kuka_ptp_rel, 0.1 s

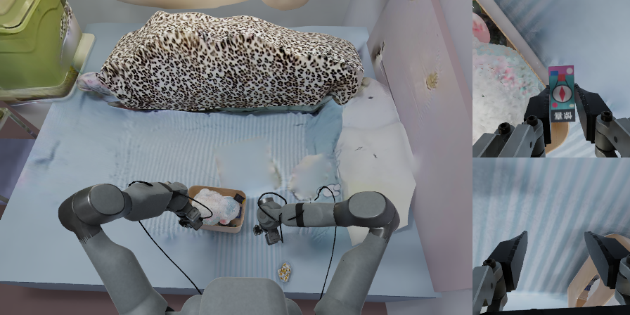R joints 40 62 -104 108 -27 22 -45, 382 -94 123, 8 4 -100, -34 94 1, 55. L joints -61 -62 133 -105 -35 -4 33, 391 212 163, -4 -9 -100, -78 62 -3, 20. Camera 49 10 1413, 48 2 -88, 4 -100 0

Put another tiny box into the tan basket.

R: PTP_REL {A1 -0.71, A2 -2.53, A3 -1.15, A4 1.21, A5 2.18, A6 -1.66, A7 -0.31}
R: GRIP(64.4)
L: PTP_REL {A1 1.63, A2 -1.14, A3 0.00, A4 3.93, A5 5.39, A6 -5.75, A7 -0.33}
L: GRIP(7.3)
